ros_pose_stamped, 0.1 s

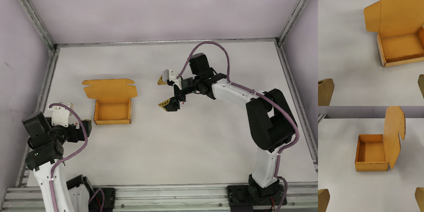R 351 28 153, -1 92 -40, 100 1 0, 92. L 236 343 168, 77 -9 -63, -12 -99 -1, 92. Camera -141 21 943, 49 2 -87, -1 -100 -3
right_pose: {position: {x: 0.3507, y: 0.0284, z: 0.1526}, orientation: {x: -0.589, y: -0.594, z: -0.384, w: 0.390}}
right_gripper: {position: 0.0923}
left_pose: {position: {x: 0.2362, y: 0.3426, z: 0.1680}, orientation: {x: 0.901, y: -0.058, z: 0.430, w: 0.022}}
left_gripper: {position: 0.0921}

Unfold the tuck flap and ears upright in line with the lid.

right_gripper: {position: 0.0930}
left_pose: {position: {x: 0.2318, y: 0.3285, z: 0.1768}, orientation: {x: 0.895, y: -0.087, z: 0.436, w: 0.044}}
left_gripper: {position: 0.0930}
